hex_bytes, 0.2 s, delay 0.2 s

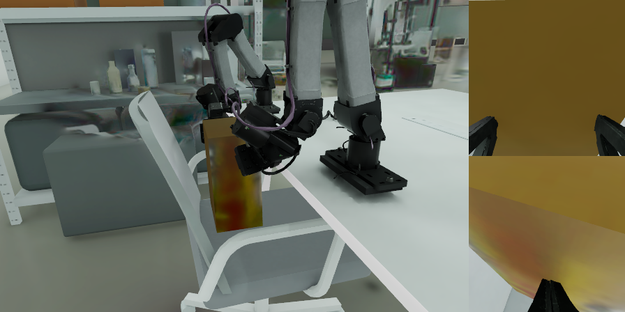R 11 297 728, -45 51 73, 84 -4 54, 0. L -42 302 915, 17 28 -94, -98 4 -17, 72. Camera 302, -1 36 93, 100 3 0

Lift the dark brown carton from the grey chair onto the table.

8C07E97CF82688580DFFF8D38147B47BD83680532D
